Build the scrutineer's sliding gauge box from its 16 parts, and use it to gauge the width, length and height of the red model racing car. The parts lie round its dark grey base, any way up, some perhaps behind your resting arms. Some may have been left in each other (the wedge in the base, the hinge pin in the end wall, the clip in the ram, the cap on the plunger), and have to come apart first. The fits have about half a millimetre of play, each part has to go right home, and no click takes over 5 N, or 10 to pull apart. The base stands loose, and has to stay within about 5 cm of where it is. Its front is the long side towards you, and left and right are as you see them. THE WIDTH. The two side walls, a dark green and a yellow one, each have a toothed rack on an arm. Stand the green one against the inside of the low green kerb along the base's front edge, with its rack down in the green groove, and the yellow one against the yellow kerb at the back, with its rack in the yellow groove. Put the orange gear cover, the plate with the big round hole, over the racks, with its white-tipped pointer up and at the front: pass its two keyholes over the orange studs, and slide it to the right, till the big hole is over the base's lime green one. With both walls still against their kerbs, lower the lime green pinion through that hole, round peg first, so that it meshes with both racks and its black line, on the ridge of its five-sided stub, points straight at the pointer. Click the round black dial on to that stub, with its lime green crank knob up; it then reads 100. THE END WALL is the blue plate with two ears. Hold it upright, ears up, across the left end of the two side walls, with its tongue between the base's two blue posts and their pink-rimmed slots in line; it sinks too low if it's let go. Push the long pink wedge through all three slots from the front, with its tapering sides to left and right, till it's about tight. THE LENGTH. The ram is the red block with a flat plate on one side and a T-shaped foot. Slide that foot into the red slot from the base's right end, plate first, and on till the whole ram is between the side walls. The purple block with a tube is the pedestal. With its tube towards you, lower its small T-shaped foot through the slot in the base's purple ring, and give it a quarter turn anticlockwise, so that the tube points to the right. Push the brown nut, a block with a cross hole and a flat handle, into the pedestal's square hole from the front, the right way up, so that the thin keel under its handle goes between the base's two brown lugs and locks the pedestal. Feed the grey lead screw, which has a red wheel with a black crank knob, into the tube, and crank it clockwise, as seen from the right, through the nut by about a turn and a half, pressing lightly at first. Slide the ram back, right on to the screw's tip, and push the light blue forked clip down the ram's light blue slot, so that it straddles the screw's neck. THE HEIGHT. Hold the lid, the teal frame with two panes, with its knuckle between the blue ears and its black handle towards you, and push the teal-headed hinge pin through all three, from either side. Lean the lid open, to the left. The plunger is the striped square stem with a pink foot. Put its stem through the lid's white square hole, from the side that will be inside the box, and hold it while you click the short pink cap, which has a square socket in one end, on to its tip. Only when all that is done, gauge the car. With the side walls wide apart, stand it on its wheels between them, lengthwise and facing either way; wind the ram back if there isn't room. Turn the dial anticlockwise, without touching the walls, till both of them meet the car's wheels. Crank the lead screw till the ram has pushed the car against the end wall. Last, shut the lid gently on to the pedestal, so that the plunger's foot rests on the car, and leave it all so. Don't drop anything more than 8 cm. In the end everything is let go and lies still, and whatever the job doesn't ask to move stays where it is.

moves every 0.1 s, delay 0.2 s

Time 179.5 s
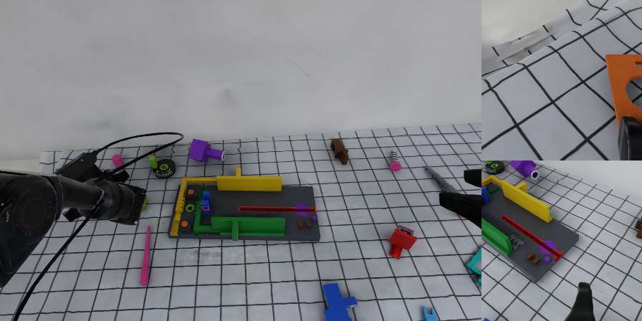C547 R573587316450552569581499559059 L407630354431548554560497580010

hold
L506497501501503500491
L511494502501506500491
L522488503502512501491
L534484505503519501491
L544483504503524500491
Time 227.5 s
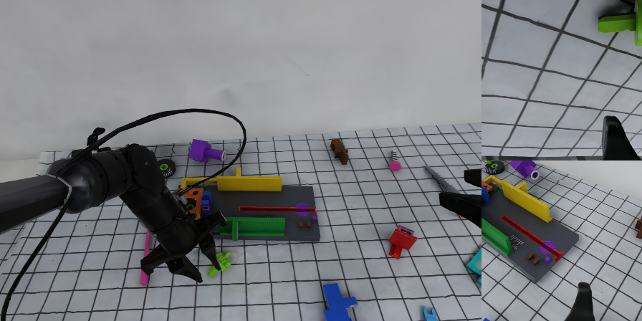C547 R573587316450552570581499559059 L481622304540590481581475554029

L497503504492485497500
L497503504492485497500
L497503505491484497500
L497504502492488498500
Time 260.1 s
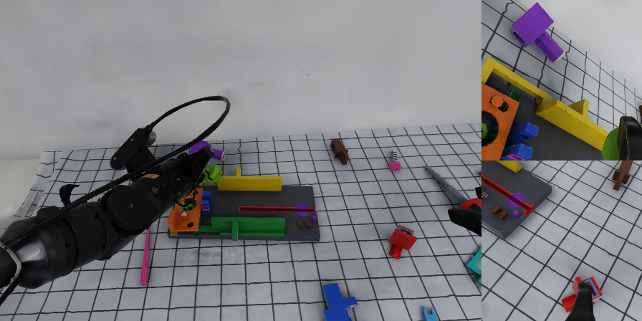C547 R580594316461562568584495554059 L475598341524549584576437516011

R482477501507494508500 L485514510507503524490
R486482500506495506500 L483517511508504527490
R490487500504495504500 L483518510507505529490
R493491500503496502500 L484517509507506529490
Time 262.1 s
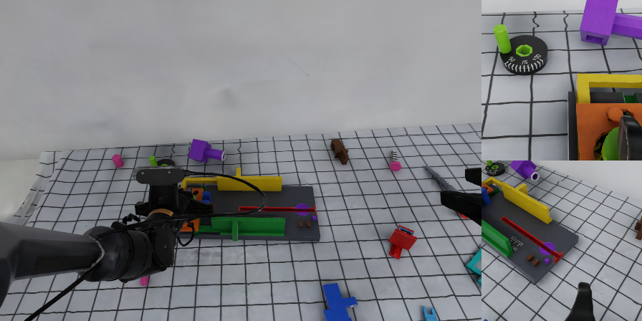C547 R573586316450551570581500559059 L466622344505551586600495497011

L499497504503501502490
L499497504503501502490
L499497503503500502490
L499497503
L499498502
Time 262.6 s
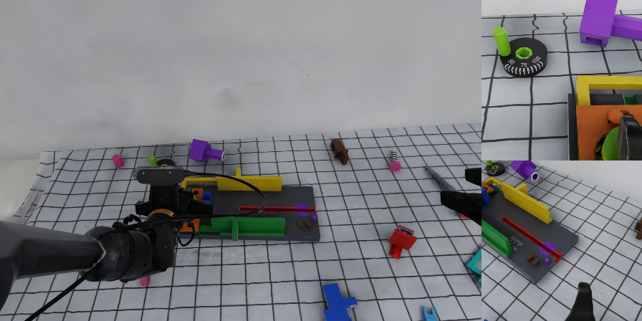C547 R573586316450551570581500559059 L466622344505550587600496497011

L500498501
L500497501
hold
hold
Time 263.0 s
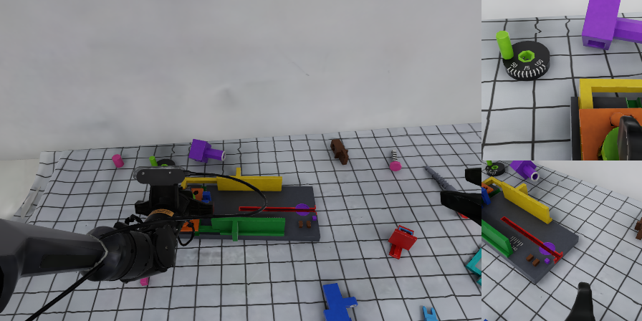C547 R573586316450551570581500559059 L466622345504549587600497497011

L499500500
L499501500499501499490
L499502500
L499504500
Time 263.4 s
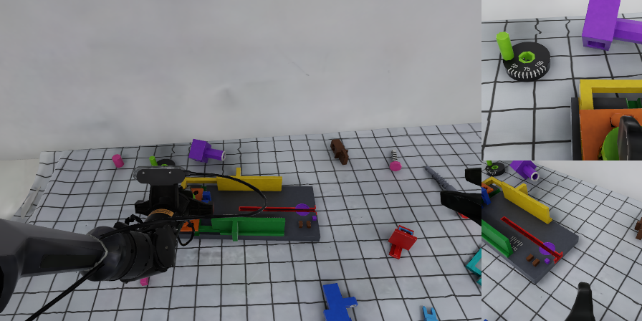C547 R573586316450551570581500559059 L466622345505549587600497496011

L499505499
L499505498
L499505498
L500505499
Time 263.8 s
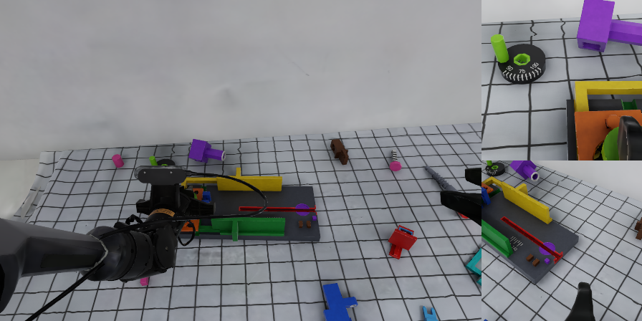C547 R573586316450551570581500559059 L467622345506549587600497495011

L498507499
L498508499
L498510499
L498513499
L498513498
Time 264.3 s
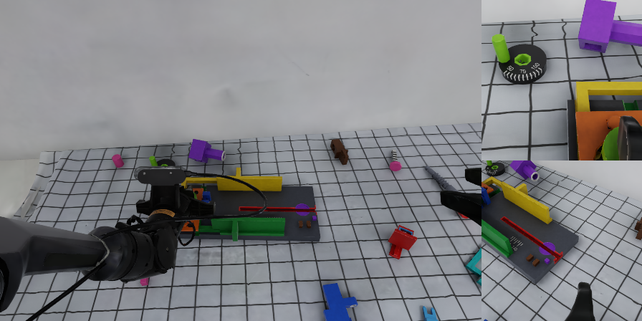C547 R573586316450551570581500559059 L467622345505547588600496496011

L498514497
L498514496496500500490
L497514496496500500490
L497514495496500500490
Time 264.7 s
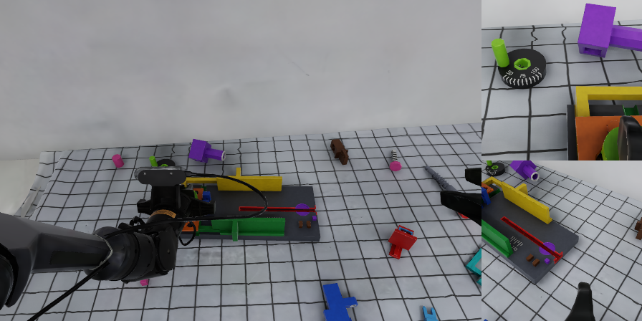C547 R573586316450551570581500559059 L467622346505545589600496496011

L498514495495500500490
L498514495495500500490
L498514495495500501490
L498513495495500501490
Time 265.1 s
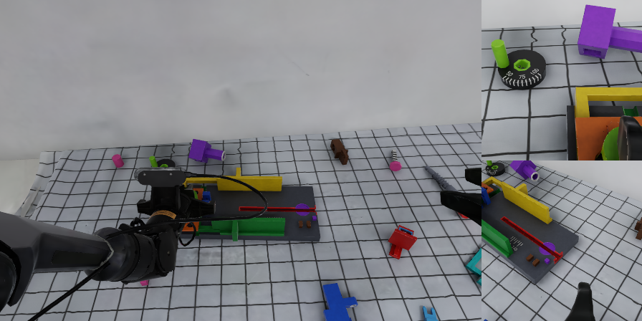C547 R573586316450551570581500559059 L467622346506545589600496496011

L499512496495500501490
L499512496496500501490
L499512496496500501490
L499510496496500501490
L499511496496500501490
L499511496496500501490
L499510496496500501490
L499510496496500501490
L499510496496500501490
L499510496496500500490
L499510496496500500490
L499510496496500501490
L499510496496500501490
L499509496496500501490
L499508496496500500490
L499506496496500500490
L498503496496500500490
L498501496496500500490
L498499495496500501490
L498498495497500500490
L498498496
L498498497
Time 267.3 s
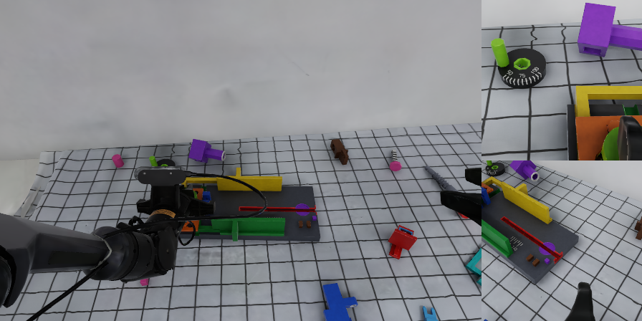C547 R573586316450551570581500559059 L467622346506547588600497495011

L499498497
L499498497
L499498497
L499498497
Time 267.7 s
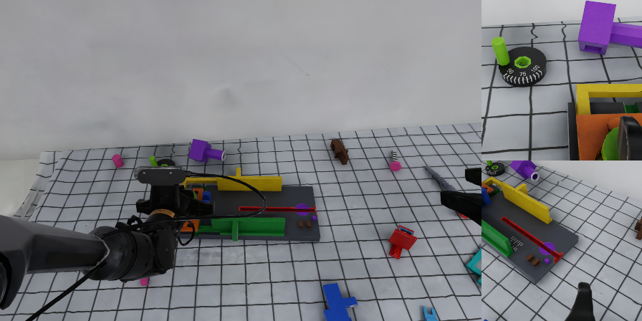C547 R573586316450551570581500559059 L466622345506547588600497495011

L499498498
L499498498
L499498499
L499498500
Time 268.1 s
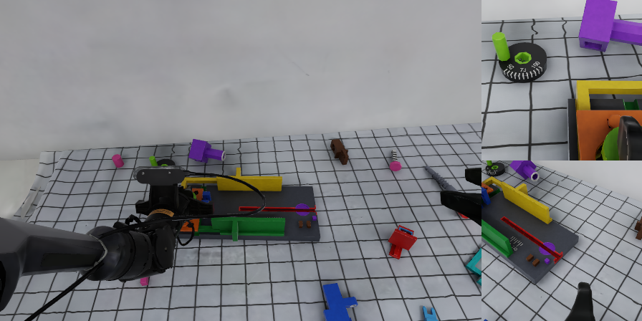C547 R573586316450551570581500559059 L466622345506549587600495496011

L500496501
L500497501
L500497501
L500497501
L500497501
L500497501
L500497501
L500498501
L500498501
L500498501
L500498501
L500498501
L500498501
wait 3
L500499501
L501500500
L501502500
L502504500
L503507501
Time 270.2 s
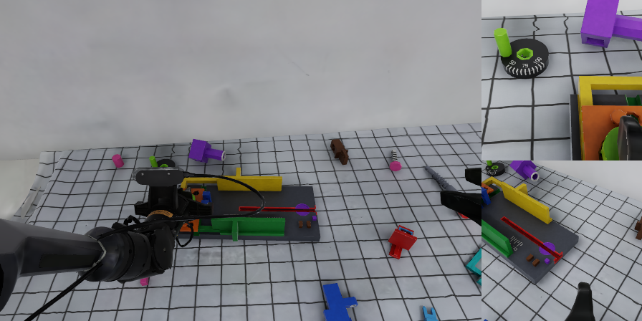C547 R573586316450551570581500559059 L466623344505549587600496496011

L503509501
L503510501
L502510501
L502509500
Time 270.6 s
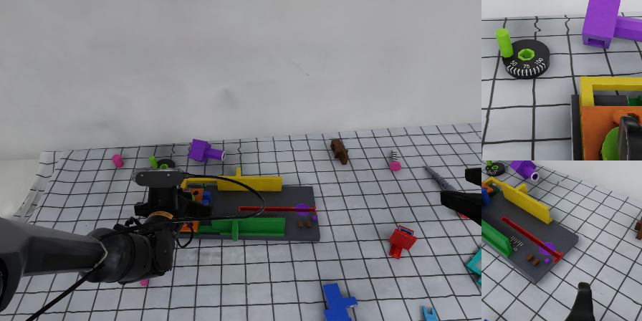C547 R573586316450551570581500559059 L466624344505548587600496497011

L501508500
L501506500
L501506500
L501506500
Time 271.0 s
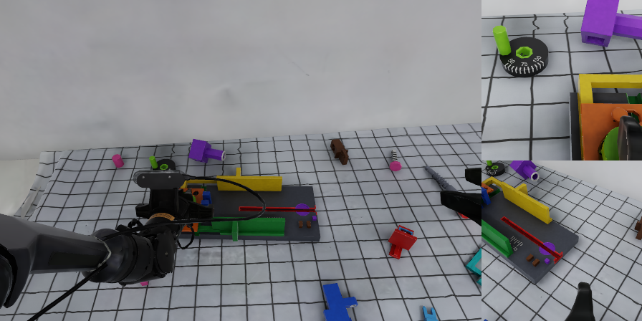C547 R573586316450551570581500559059 L466624344505548587600496496011

L501506500
L501505500
L501504500
L501502500
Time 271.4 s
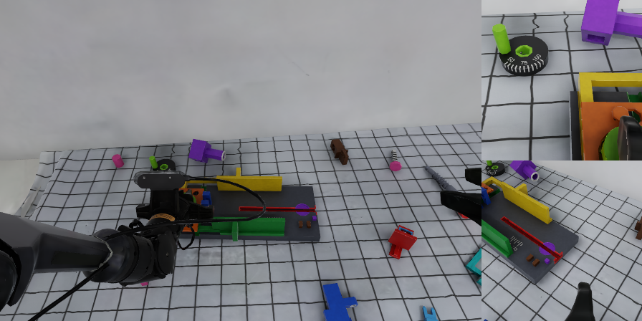C547 R573586316450551570581500559059 L466625344505548587600496496011

hold
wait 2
L501501500499501500514
L501501500499501500509
L501501500499500500506
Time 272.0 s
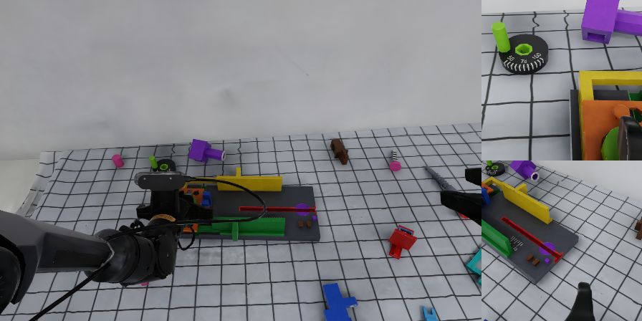C547 R573586316450551570581500559059 L466625344505549587600496496012

L500497502
L500495502
L500496502
L500495500
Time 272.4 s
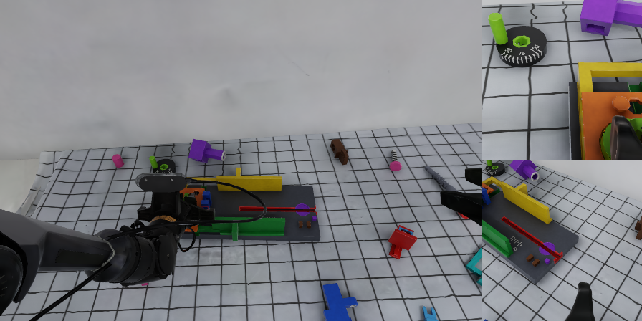C547 R573586316450551570581500559059 L466627344506551586600496496020

L500493497
L499490489
L499486482
L504482483500501498512
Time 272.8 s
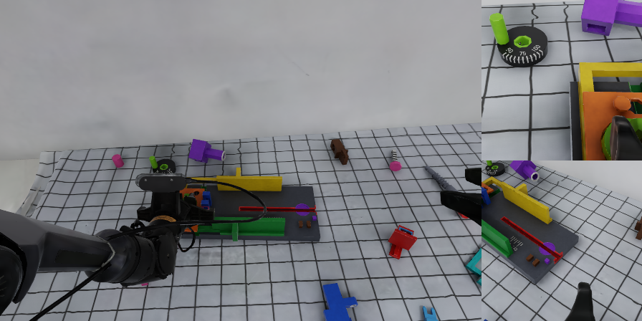C547 R573586316450551570581500559059 L466626343505550586600496496020

L509480487500502496512
L522475505498505490540
L532471520496508486538
L534469531495509486532
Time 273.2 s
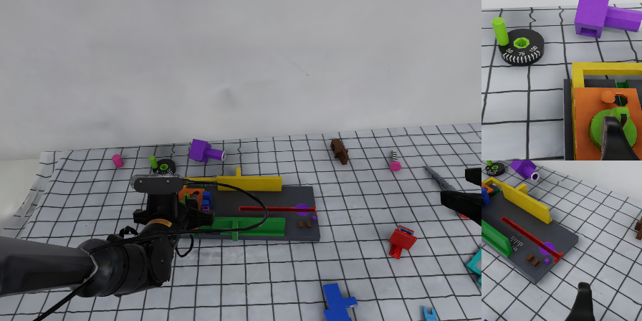C547 R573586316450551570581500559059 L468621339508551585600493495044

L530469534494508488514
L522475529495507492505
L517486531490507494500
L515496535486507496500
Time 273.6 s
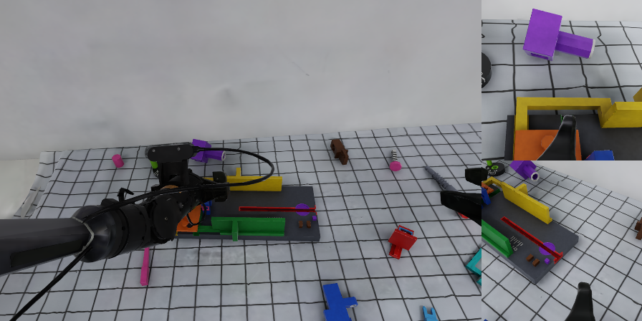C547 R573586316450551570581500559059 L480611351525555580596476486076

L509500525488505498500
L499507525486504501500
L491513528483503504500
L480516531480501506500
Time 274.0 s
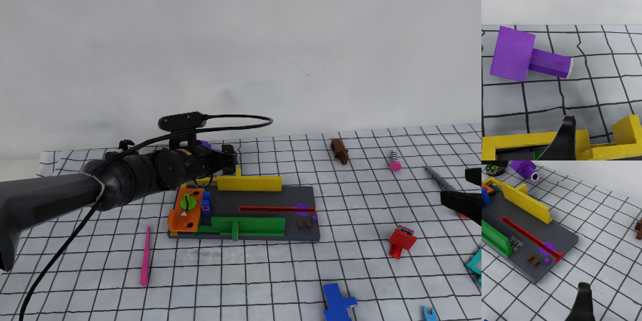C547 R573586316450551570581500559059 L483612360531566569595472484076

L470517528480498508500
L475512517486498506500
L471510513487496507500
L466509513486495507500
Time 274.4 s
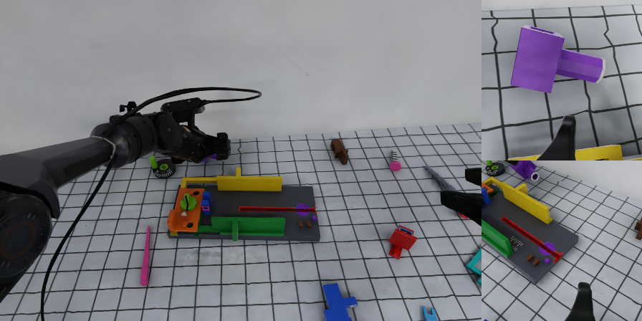C547 R573586316450551570581500559059 L475618369525580554597476490076

L469507512488495507500
L462507509488493508500
L460507507488492508500
L463505506489492508500
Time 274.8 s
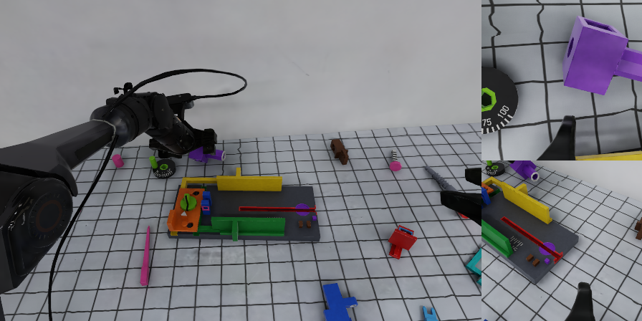C547 R573586316450551570581500559059 L467621372518588545598482496076

L464504504491492507500
L468502502493493506500
L473501501494493505500
L477500501495494505500
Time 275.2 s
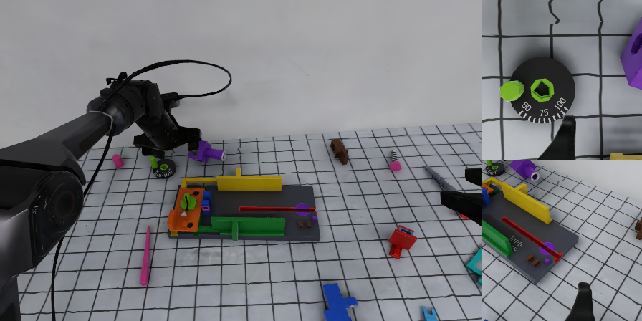C547 R573586316450551570581500559059 L456623374507594534599491506076

L481499501496495504500
L484498501497496503500
L486498501498496502500
L486498501498496502500
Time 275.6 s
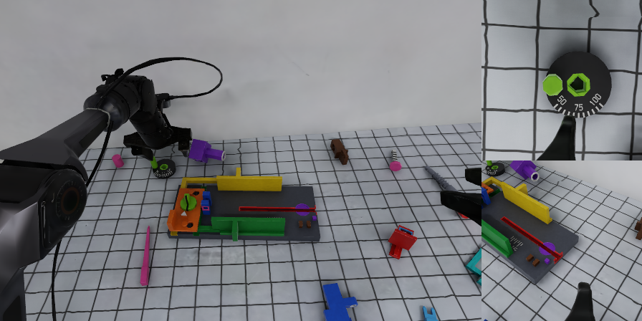C547 R573586316450551570581500559059 L451624374502595530599495511076

L487498501498496503500
L486498501498496503500
L488498501498497502500
L491497501
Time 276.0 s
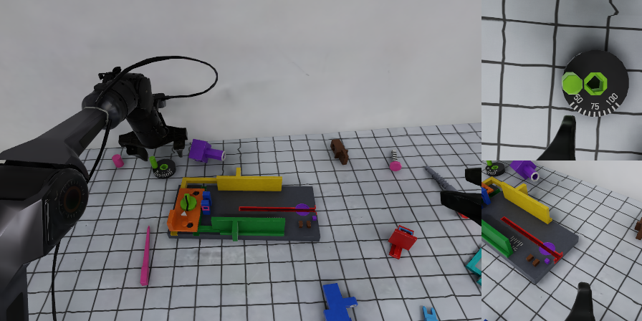C547 R573586316450551570581500559059 L448624374499596528599497513076

L494497501
L496497501
L496497501
L496497501
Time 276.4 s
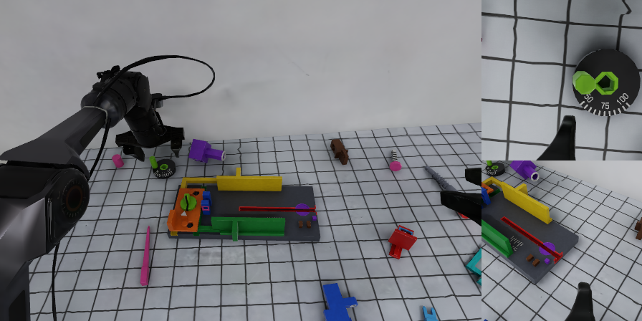C547 R573586316450551570581500559059 L447624374498596526599498514076

L497497501
L497498501
hold
hold
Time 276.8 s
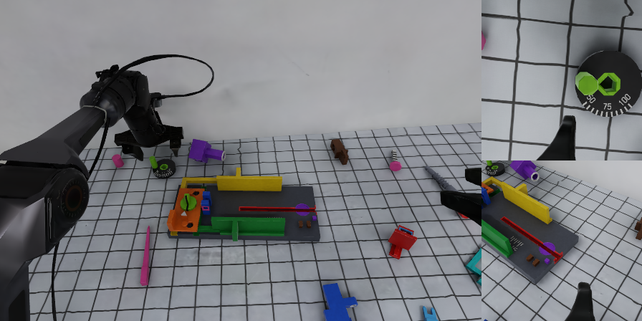C547 R573586316450551570581500559059 L446623375498596527599498515076

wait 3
L500504501
L500508502
L499518506
L499527509501500500500
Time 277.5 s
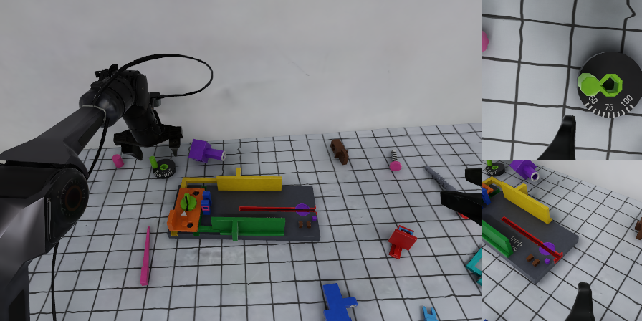C547 R573586316450551570581500559059 L446625375498597526599498515076

L498533512
L498535512
L498531510
L498527508
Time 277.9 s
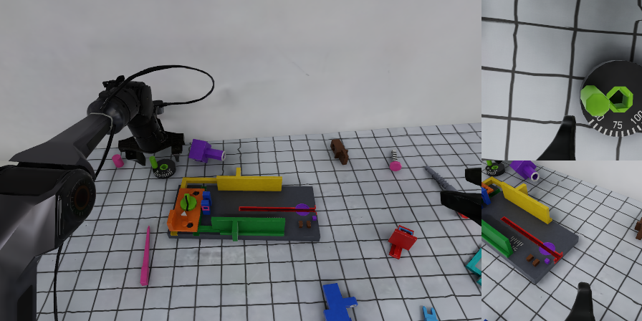C547 R573586316450551570581500559059 L445633377497596526599498515076

L499518506
L499510505
L500504504
L500501504
